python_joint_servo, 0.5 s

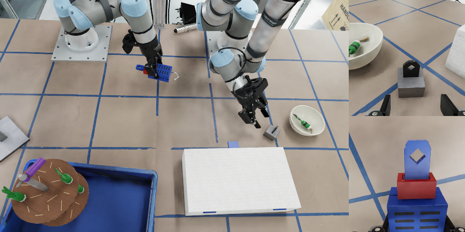R joints 125 -93 139 -148 -80 139, 236 2 77, 7 25 -97, -97 25 0, 63. L joints -87 -125 -147 48 124 -30, 458 413 50, 56 61 -56, 73 -68 0, 66. Camera 878 10 813, -50 6 -86, 2 100 6
right.servo_j([2.173, -1.632, 2.432, -2.585, -1.404, 2.431])
right.gripper.move(0.063)
left.servo_j([-1.519, -2.188, -2.559, 0.846, 2.172, -0.526])
left.gripper.move(0.066)

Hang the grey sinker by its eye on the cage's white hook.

right.gripper.move(0.023)
left.servo_j([-1.492, -2.223, -2.534, 0.860, 2.166, -0.521])
